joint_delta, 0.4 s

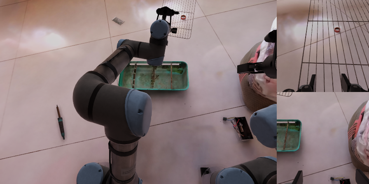R joints -72 -53 -112 -78 83 17, 369 -338 429, 47 1 -88, -2 -100 -2, 88. L joints -105 -121 -85 -16 94 -1, 778 -45 271, 73 -12 -67, -20 -98 -4, 46. Camera 10 3 962, 46 11 -88, 4 -99 -11

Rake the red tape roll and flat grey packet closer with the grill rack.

L528282782408426565459
